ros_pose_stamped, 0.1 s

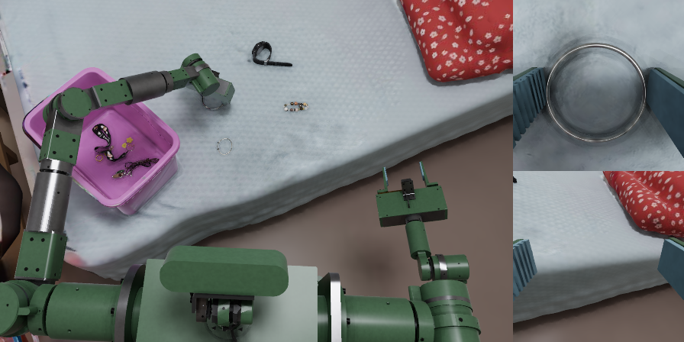R 396 -409 158, 94 -2 -33, 9 -95 31, 86. L 674 113 15, 24 -10 -97, -35 -94 1, 70. Camera -42 -31 1237, 36 0 -93, 4 -100 2
right_pose: {position: {x: 0.3960, y: -0.4090, z: 0.1576}, orientation: {x: 0.806, y: 0.130, z: 0.569, w: 0.101}}
right_gripper: {position: 0.0858}
left_pose: {position: {x: 0.6743, y: 0.1133, z: 0.0152}, orientation: {x: 0.976, y: -0.174, z: 0.127, w: 0.029}}
left_gripper: {position: 0.0698}

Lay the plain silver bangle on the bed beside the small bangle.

right_pose: {position: {x: 0.3960, y: -0.4092, z: 0.1576}, orientation: {x: 0.806, y: 0.130, z: 0.569, w: 0.101}}
left_pose: {position: {x: 0.6719, y: 0.1109, z: 0.0243}, orientation: {x: 0.976, y: -0.174, z: 0.127, w: 0.029}}
left_gripper: {position: 0.0291}
